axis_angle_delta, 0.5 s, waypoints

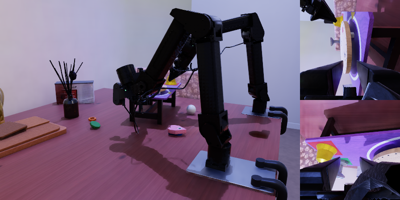R 348 -77 165, 59 -13 -80, 2 99 -15, 40. L 361 128 140, 35 -91 -21, -10 19 -98, 27. Camera -182 944 362, 52 -81 -25, -84 -54 0

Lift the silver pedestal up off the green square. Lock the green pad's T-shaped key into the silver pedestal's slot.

right position: 8.5 0.1 0.7; rotation: -0.11 -0.66 -0.75 48.7; gripper: 4.0
left position: 1.5 6.1 0.3; rotation: 0.87 -0.07 0.48 18.1; gripper: 3.9
